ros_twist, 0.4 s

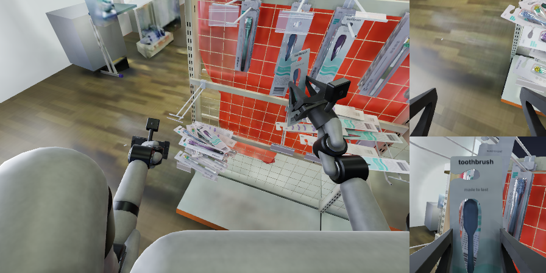R 552 -196 1009, 86 36 35, 32 -93 17, 46. L 598 272 695, 75 12 -66, -3 -98 -21, 89. Base. Camera 62 60 1305, 69 0 -72, 1 -100 0

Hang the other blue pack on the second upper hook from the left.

right_twist: {linear: {x: -0.013, y: 0.109, z: 0.055}, angular: {x: 0.33, y: -0.25, z: -0.56}}
right_gripper: {position: 0.040}
left_twist: {linear: {x: 0.000, y: 0.000, z: 0.000}, angular: {x: 0.00, y: 0.00, z: 0.00}}
left_gripper: {position: 0.089}
cmd_vel: {linear: {x: 0.000, y: 0.000}, angular: {z: 0.000}}
